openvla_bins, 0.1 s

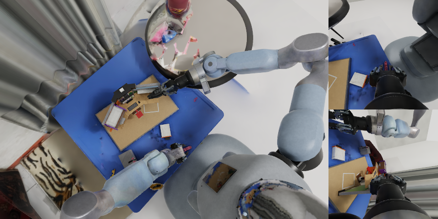R -58 -53 1092, -90 42 8, -20 -25 -95, 19. L 106 191 1261, 47 -5 88, 38 91 -15, 32. Camera 1304, 0 -15 -99

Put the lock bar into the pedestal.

128 128 128 128 128 128 49 129 128 130 128 128 128 79
